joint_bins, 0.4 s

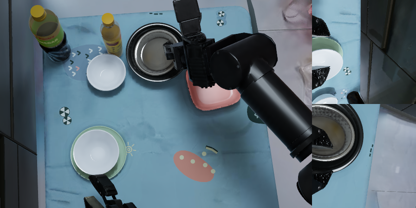R joints -47 -14 50 -62 -70 47 -35, 596 -70 68, 52 11 -85, 17 -98 -3, 8. L joints 22 11 -49 -103 35 -54 75, 257 158 104, 62 47 -63, 78 -30 55, 19. Camera 163 23 1158, 25 -2 -97, -9 -100 0

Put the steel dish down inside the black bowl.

126 126 132 127 124 126 126 0 128 128 128 128 128 128 128 61
